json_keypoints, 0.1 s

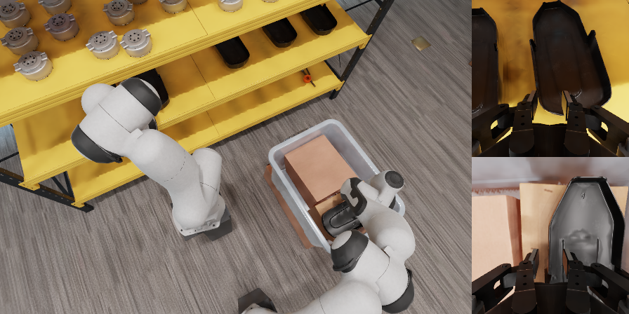R 655 11 -98, 6 3 -100, 2 -100 -3, 32. L -70 792 113, 11 61 -79, 98 -18 0, 32. Camera 4 -4 1167, 16 33 -93, 90 -44 0
{"right": {"points": [648.0, 6.8, 22.1, 654.6, 36.5, -96.8, 655.4, -15.2, -98.4]}, "left": {"points": [-82.9, 719.0, 207.5, -43.9, 787.1, 113.0, -95.3, 796.7, 113.1]}}

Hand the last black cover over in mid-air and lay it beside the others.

{"right": {"points": [653.6, 9.3, 5.6, 660.8, 39.1, -113.3, 661.7, -12.7, -114.9]}, "left": {"points": [-62.4, 709.4, 214.0, -23.7, 773.4, 116.6, -74.2, 787.5, 120.0]}}
